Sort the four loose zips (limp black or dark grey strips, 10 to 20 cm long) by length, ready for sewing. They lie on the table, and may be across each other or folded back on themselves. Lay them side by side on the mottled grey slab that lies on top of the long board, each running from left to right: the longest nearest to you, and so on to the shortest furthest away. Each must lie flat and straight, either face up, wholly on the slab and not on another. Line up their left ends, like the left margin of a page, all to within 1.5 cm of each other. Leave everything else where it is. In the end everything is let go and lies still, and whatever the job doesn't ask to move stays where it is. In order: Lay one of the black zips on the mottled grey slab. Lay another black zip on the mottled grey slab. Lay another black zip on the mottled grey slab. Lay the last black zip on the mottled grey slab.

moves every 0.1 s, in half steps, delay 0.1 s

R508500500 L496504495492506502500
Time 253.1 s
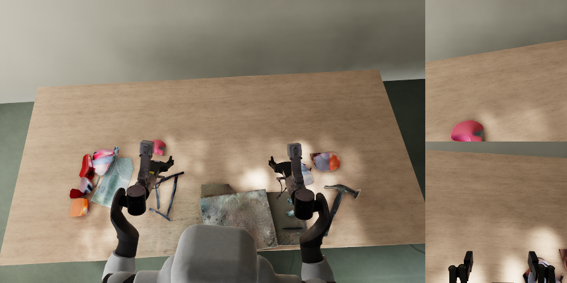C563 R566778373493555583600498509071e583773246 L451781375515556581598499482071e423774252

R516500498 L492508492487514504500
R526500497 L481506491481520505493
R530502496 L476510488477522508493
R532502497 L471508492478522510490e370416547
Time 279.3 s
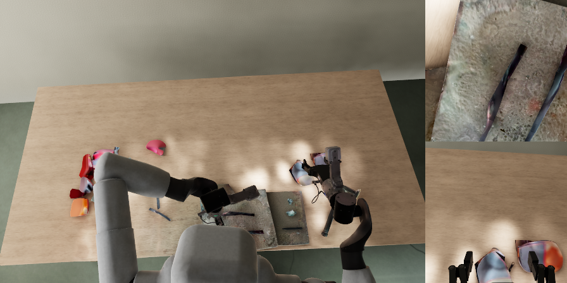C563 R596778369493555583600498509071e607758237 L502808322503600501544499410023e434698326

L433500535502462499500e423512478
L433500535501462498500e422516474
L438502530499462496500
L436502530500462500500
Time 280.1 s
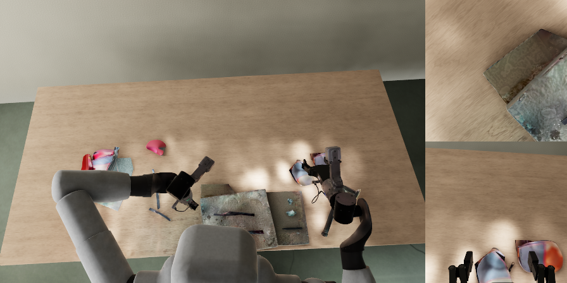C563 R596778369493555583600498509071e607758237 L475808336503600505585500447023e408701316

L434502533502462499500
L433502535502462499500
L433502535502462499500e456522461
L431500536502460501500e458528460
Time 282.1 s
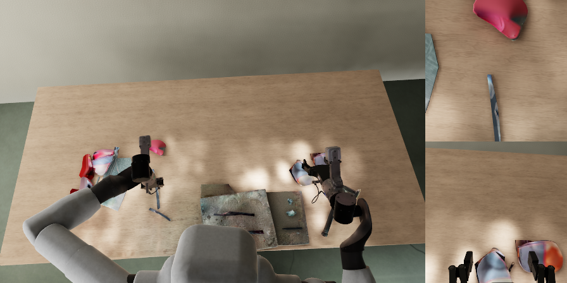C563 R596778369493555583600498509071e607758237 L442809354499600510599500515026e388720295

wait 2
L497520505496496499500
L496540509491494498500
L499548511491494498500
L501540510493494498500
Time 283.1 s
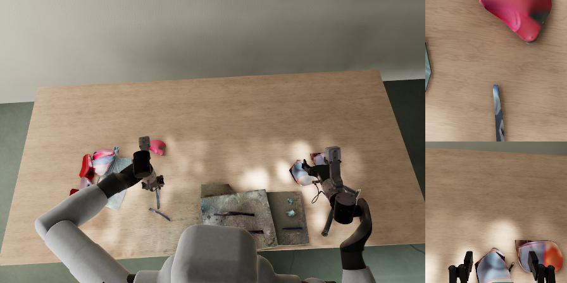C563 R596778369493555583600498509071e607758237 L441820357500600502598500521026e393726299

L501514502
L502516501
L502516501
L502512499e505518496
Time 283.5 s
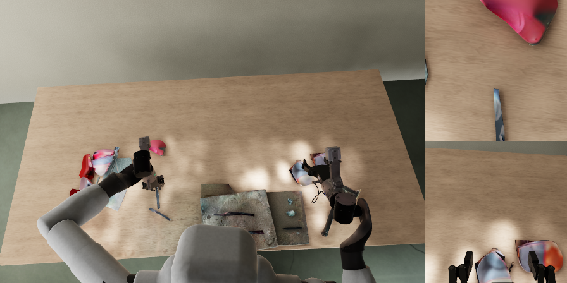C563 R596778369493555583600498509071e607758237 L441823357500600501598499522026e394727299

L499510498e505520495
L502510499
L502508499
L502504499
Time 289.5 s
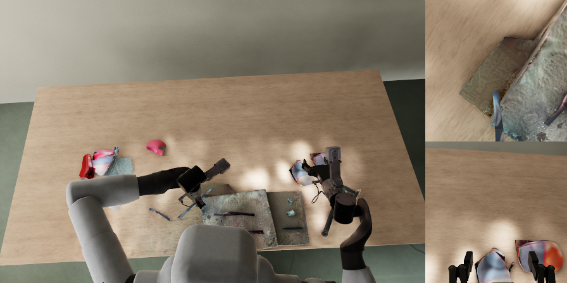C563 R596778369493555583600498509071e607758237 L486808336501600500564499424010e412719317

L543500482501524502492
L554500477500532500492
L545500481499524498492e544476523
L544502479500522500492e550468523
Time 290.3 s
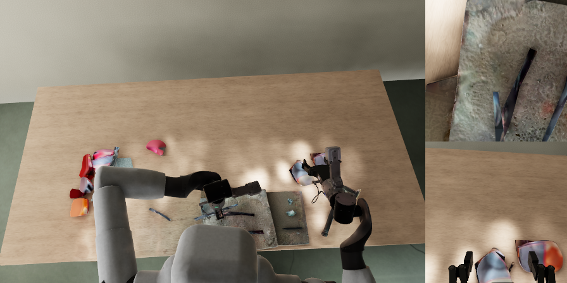C563 R596778369493555583600498509071e607758237 L505808327501600499531499405010e431715326

L543500484502524501492
L541502482502522501492
L547502483500528500492
L545502477498522499492e555476505
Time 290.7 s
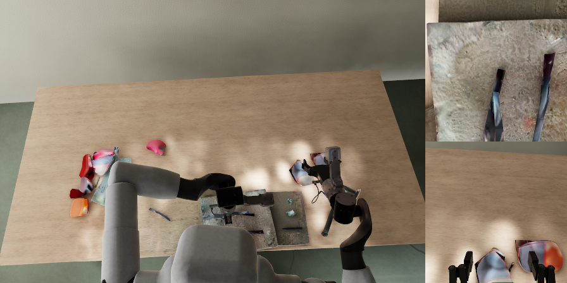C563 R596778369493555583600498509071e607758237 L515808323501600500512500401010e441713327

L532510487500516500492e549470505
L522516498502514501492
L519518495502512501492
L513514494500506500492e533476499
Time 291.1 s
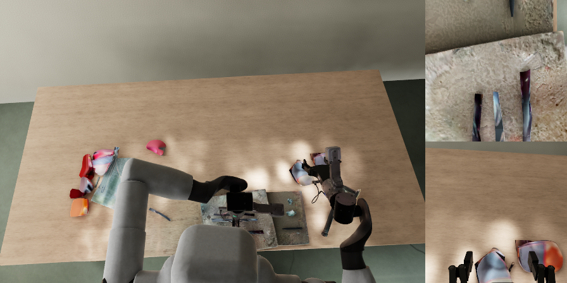C563 R596778369493555583600498509071e607758237 L522810320501600500499500400010e450710328

L505516496e529468500
L497514511
L498514507
L501514502502502501492
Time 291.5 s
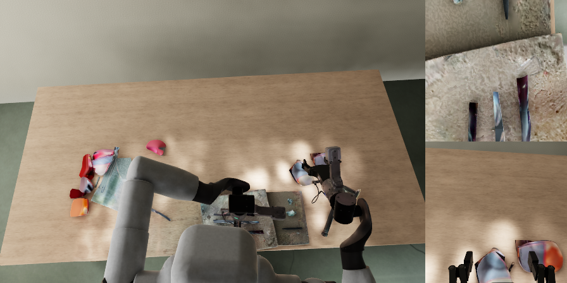C563 R596778369493555583600498509071e607758237 L523813319501600499497499400010e455707328

L500516500e518490497
L501514502e516488498
L498510507
L499506504
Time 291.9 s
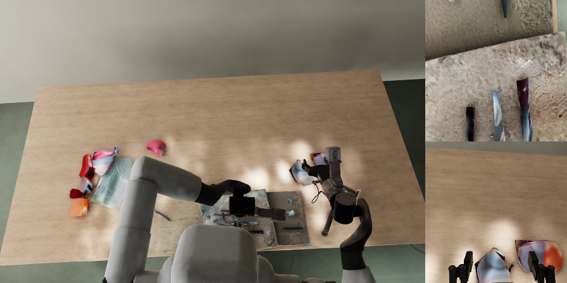C563 R596778369493555583600498509071e607758237 L523816319500600500496500400010e457707328

hold
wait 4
L500496500500500500514
L500494500
L498476501500500500509
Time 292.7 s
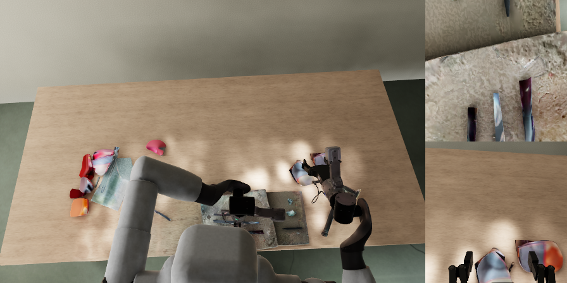C563 R596778369493555583600498509071e607758237 L523816319500600500497500400015e457706328

L496460501
L474456509499504498500
L449458512499510498500e456442500
L432476515500510500500e451444497
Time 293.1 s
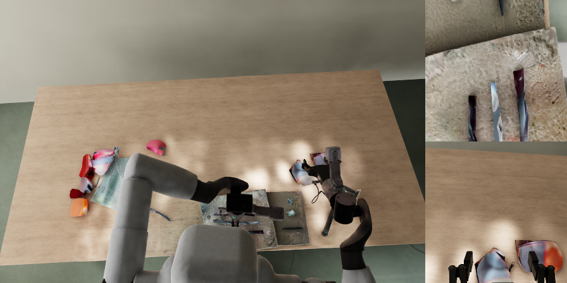C563 R596778369493555583600498509071e607758237 L519809319501600499494499400021e453701328

L426490517502512501500
L423498513501510502500
L452498507
L452500507500506500500
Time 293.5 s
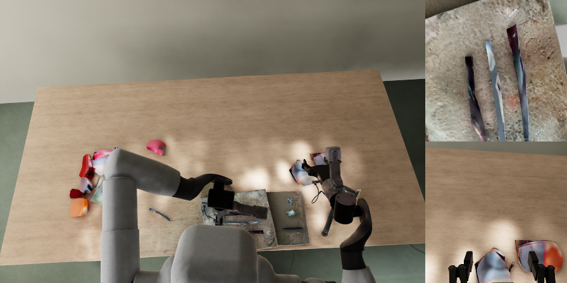C563 R596778369493555583600498509071e607758237 L506808322501600499486499401021e443693327

L438500509502512499500
L422500511501510502500
L448500508501506502500
L449500510500506500500
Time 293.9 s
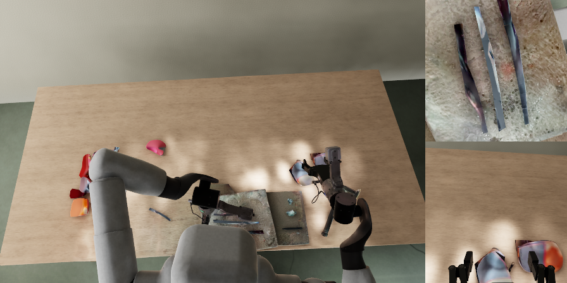C563 R596778369493555583600498509071e607758237 L494808324501600499479500402021e435689325

L438500509500510500500e439498484
L424500511501510502500e426502479
L452502501
L451500503498506501504
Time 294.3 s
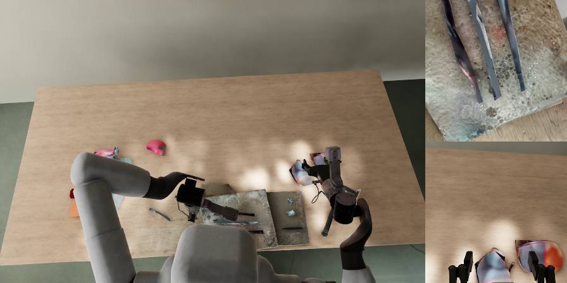C563 R596778369493555583600498509071e607758237 L483808326500600500472500404021e425688322

L439500511500510500500
L423500513500510500500e424506467
L448500508e430524472
L455502502499502498500
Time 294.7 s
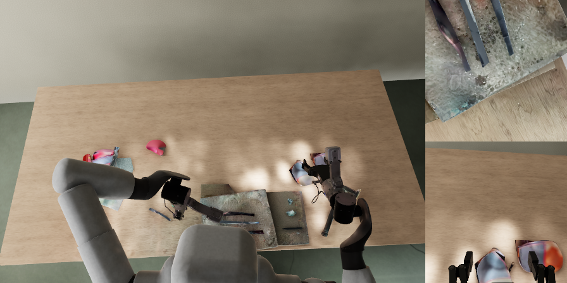C563 R596778369493555583600498509071e607758237 L470809328500600500465500406024e415686318

L443500506499510498500
L426500510500510500500e439502459
L449500510e445518466
L461502503498502499500
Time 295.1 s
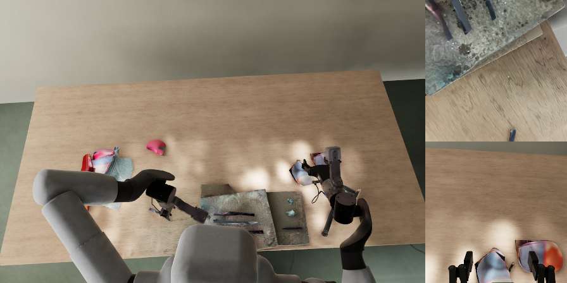C563 R596778369493555583600498509071e607758237 L458809330500600500459500409024e405687311

L462500504499508498500
L455500509e457516464
L462498506501504502500e455526465
L476500503
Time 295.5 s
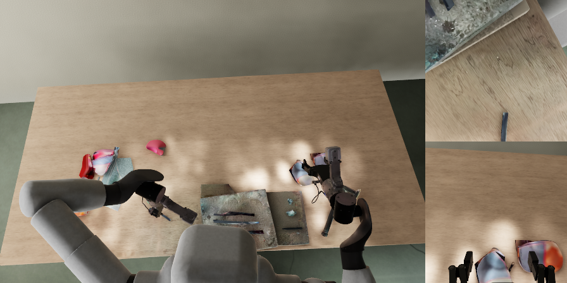C563 R596778369493555583600498509071e607758237 L450809331500600499454499411024e398690306

L485500504
L485500504499502498500e475520478
L485498504e472528473
L488500503499500498500
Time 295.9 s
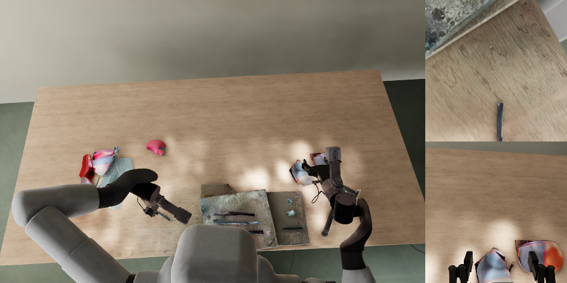C563 R596778369493555583600498509071e607758237 L446809331500600499453499412024e393693301

L488500503
L487500504502502499500e479522479
L488500503e479528477
hold
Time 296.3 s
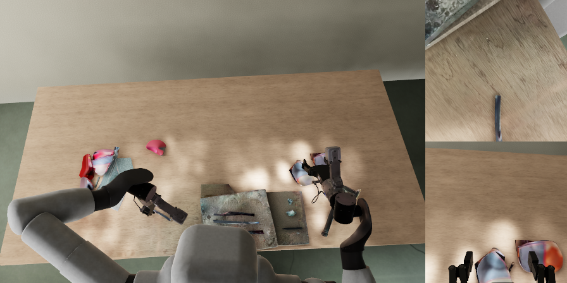C563 R596778369493555583600498509071e607758237 L443810332500600499451499413024e389696298

hold
hold
hold
L506518498
L511538495
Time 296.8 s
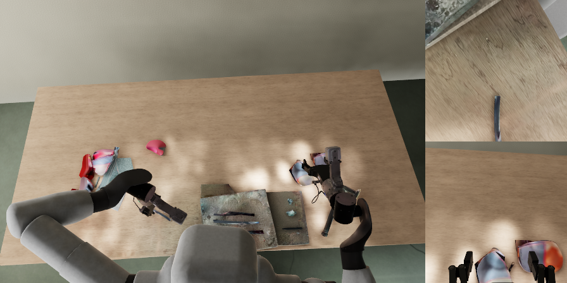C563 R596778369493555583600498509071e607758237 L443810332501600500452500413024e389699297

L510546493
L509540493e502544506
L507532496e498546499
L508528492
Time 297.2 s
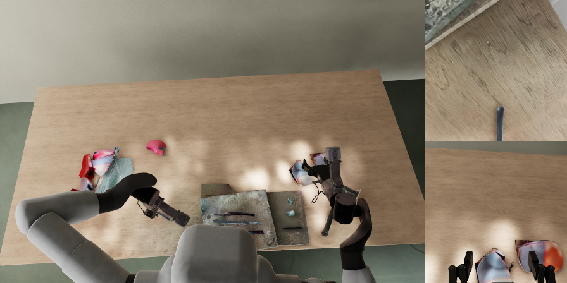C563 R596778369493555583600498509071e607758237 L445818331500600500451500413024e390704300

L503516495
L502512499
L501514504
L502516501
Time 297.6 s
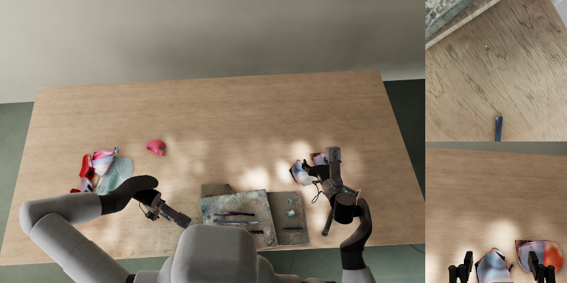C563 R596778369493555583600498509071e607758237 L446821330501600499451500413024e390707300

L502516499e499520498
L502512499e496520495
L499510498
L498508501
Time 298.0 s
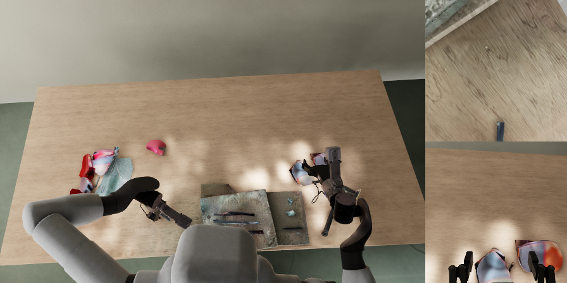C563 R596778369493555583600498509071e607758237 L447824330501600499451500413024e391710300

L499506502
L499504502
L498504501
L498504499
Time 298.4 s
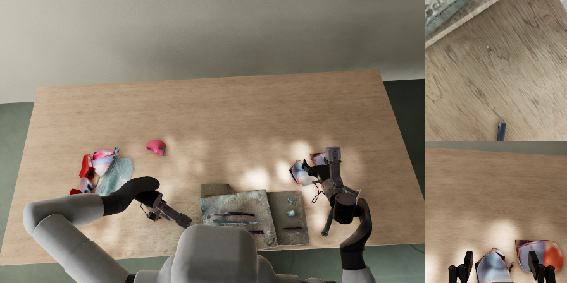C563 R596778369493555583600498509071e607758237 L447824330501600499451500413024e391710300

L498504499
L498504499
L498504499
L498504499
L498504499
L498504499
L498504499
L498504499
L498504499
L498506499500500500489
L498508499500500500489
L498508499500500500480
L498506501501500502485
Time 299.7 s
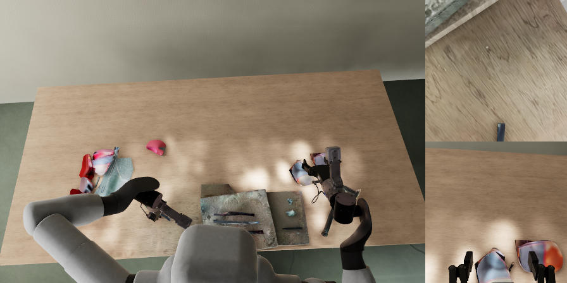C563 R596778369493555583600498509071e607758237 L447825330501600499451500413012e391711300

L498504501501500502493
L498502499500500500494
L498494499500500500494
L498484499
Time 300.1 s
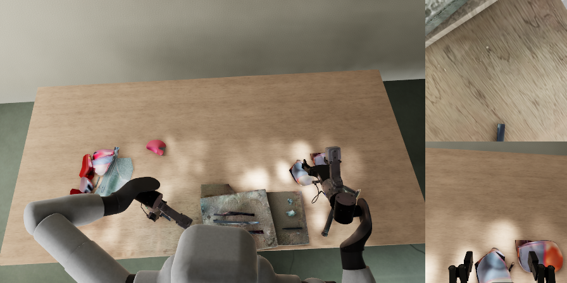C563 R596778369493555583600498509071e607758237 L447825330501600499451500413008e391710300

L498466501500498500494
L499454502
L501448504500494500494
L504446505502492499494
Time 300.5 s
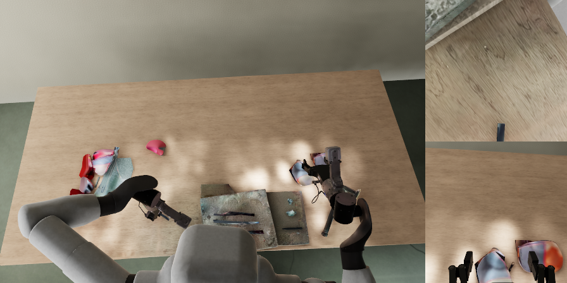C563 R596778369493555583600498509071e607758237 L446818329500600499453499412008e389708298

L504456505502494499494
L503468503
L501484504e493504491
L501494502e496506493
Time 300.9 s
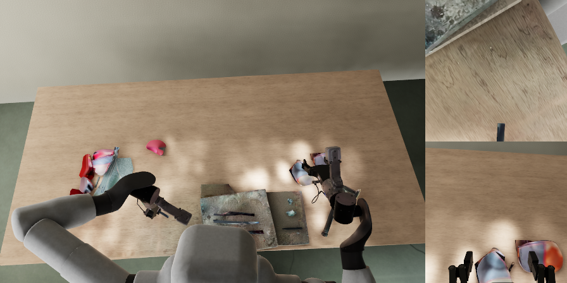C563 R596778369493555583600498509071e607758237 L446811330500600499456499410008e387705296

hold
hold
hold
L528496503500494500494
L555494505500488500494
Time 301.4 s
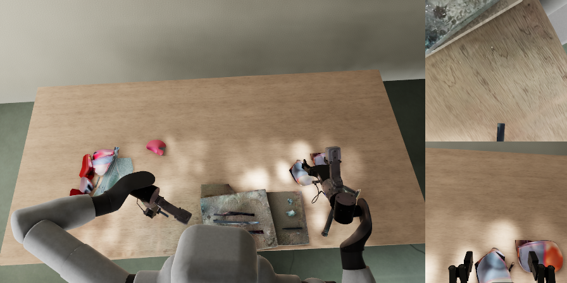C563 R596778369493555583600498509071e607758237 L447811330500600499457499410008e387706296

L573494509502490499494
L573494509502490499494
L571494507500490500494
L571496509499490498494
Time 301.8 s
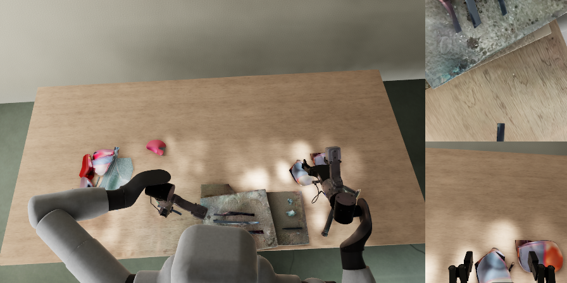C563 R596778369493555583600498509071e607758237 L460809331500600499465499406008e394709305

L574498511501490498494
L573498509502490499494
L574500506500490500494
L577500508500488500494
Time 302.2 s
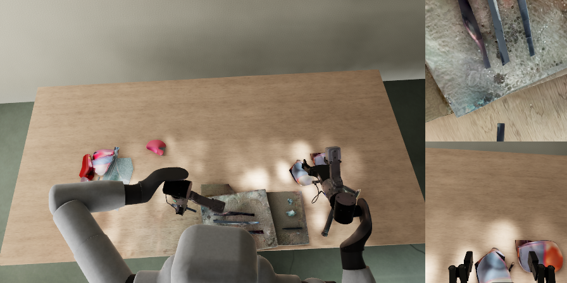C563 R596778369493555583600498509071e607758237 L474809333500600499473499404008e404713313

L575502508500488500494
L577502508499490498494
L577502508499488498494
L574500506502488499494
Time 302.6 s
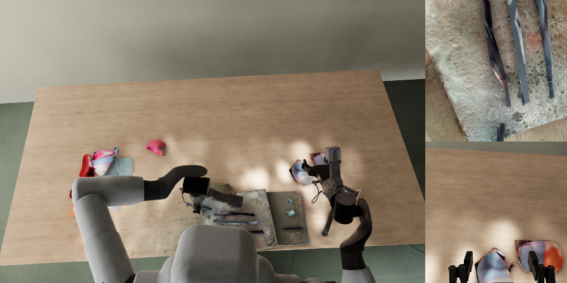C563 R596778369493555583600498509071e607758237 L489809334500600499482499402008e416718320

L574502506502488499494
L565500517504492501494
L559500517502492501494
L538502508501494502494e549478513
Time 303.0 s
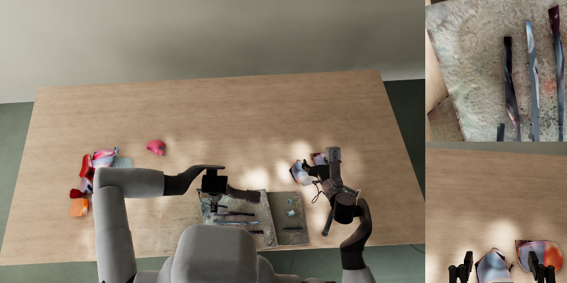C563 R596778369493555583600498509071e607758237 L504810334501600499491499400008e430716325

L528506511502496501494
L528510511502496501494
L528512503500496500494
L525510501500496500494
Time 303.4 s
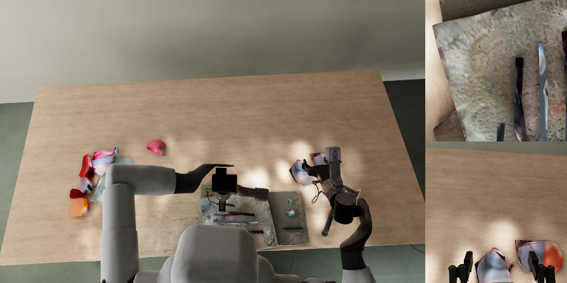C563 R596778369493555583600498509071e607758237 L510811336500600499495499400008e438715327

L515506502e524480506
L507510502e520474505
L501510510
L502514506
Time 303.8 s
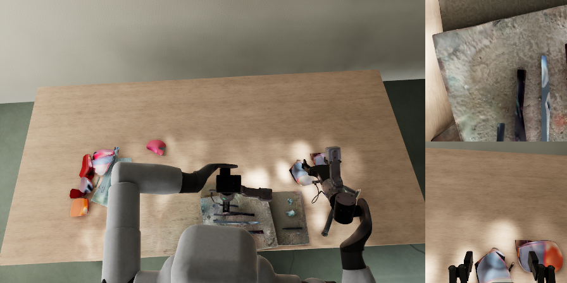C563 R596778369493555583600498509071e607758237 L513813336501600499496499400008e442713328

L503514503
L502512501e518478503
L501510502e520468505
L496502509
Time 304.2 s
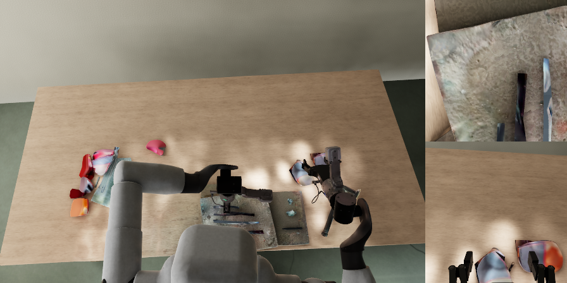C563 R596778369493555583600498509071e607758237 L514816335501600498496498400008e445712328

L498500507
hold
hold
L501496502502500499514
L501494502
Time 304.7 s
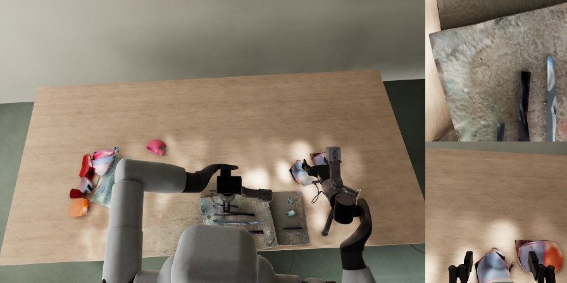C563 R596778369493555583600498509071e607758237 L513816336500600499496499400008e446710328

L500476500500500500510
L498458501e502448501
L479438500499500498516e483426499
L458426506504500501516
